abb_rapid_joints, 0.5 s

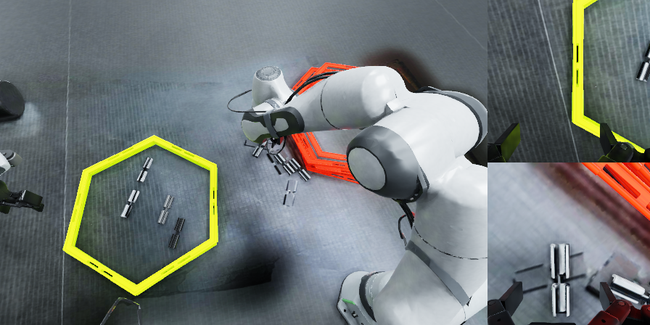R joints 6 31 3 -112 -3 141 61, 610 -218 40, -2 -2 -100, -77 -64 3, 88. L joints 31 11 -10 -115 3 126 37, 545 532 205, 0 0 -100, -30 -95 0, 88. Camera 122 43 925, 43 -16 -89, -35 -94 0
T_ROB_R: MoveAbsJ [6.0,31.2,2.7,-111.5,-3.5,141.4,60.8], vmax, fine, tool0;
T_ROB_R: g_MoveTo 88.2;
T_ROB_L: MoveAbsJ [31.5,11.2,-9.9,-115.0,2.9,125.8,37.0], vmax, fine, tool0;
T_ROB_L: g_MoveTo 88.2;

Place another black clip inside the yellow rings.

T_ROB_R: MoveAbsJ [5.2,33.1,3.2,-112.5,-2.9,145.6,59.4], vmax, fine, tool0;
T_ROB_R: g_MoveTo 88.3;
T_ROB_L: g_MoveTo 88.3;
